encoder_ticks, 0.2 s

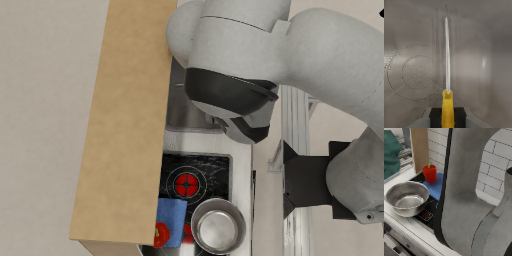R joints 4 53 -29 -146 -2 202 31, 321 -260 -15, 0 -39 -92, 4 -92 39, 11. Camera 333 351 1033, 3 -42 -91, -100 -7 0
2091,2653,1714,381,2020,4342,2403,11

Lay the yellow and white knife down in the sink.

2105,2642,1713,364,2028,4344,2408,5
